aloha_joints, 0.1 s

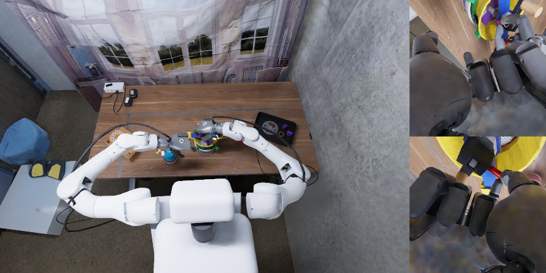R joints -29 -53 -42 -121 -34 14 37, 454 1 184, 6 10 -99, -72 -69 -12, 2, tips -42 -161 225, -44 -169 227, -17 -148 130, 6 -146 128, 25 -145 122. L joints 25 81 40 -131 35 -41 -9, 345 73 234, 28 -8 -96, 38 -90 18, 50, tips -84 136 220, -84 197 220, -37 148 124, -17 150 123, 3 155 118. Camera -130 -5 1335, 46 -2 -89, -5 -100 -1
[0.439, 1.409, 0.702, -2.281, 0.612, -0.708, -0.154, 0.54, -0.084, 0.136, 0.220, -0.084, 0.197, 0.220, -0.037, 0.148, 0.124, -0.017, 0.150, 0.123, 0.003, 0.155, 0.118, -0.499, -0.928, -0.737, -2.103, -0.588, 0.239, 0.650, 0.02, -0.042, -0.161, 0.225, -0.044, -0.169, 0.227, -0.017, -0.148, 0.130, 0.006, -0.146, 0.128, 0.025, -0.145, 0.122]

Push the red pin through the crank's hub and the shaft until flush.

[0.439, 1.409, 0.702, -2.281, 0.612, -0.708, -0.154, 0.56, -0.084, 0.137, 0.220, -0.084, 0.197, 0.220, -0.037, 0.148, 0.124, -0.017, 0.150, 0.123, 0.003, 0.155, 0.118, -0.498, -0.929, -0.734, -2.102, -0.587, 0.240, 0.649, 0.00, -0.042, -0.161, 0.225, -0.044, -0.170, 0.227, -0.017, -0.148, 0.130, 0.006, -0.146, 0.128, 0.025, -0.145, 0.122]
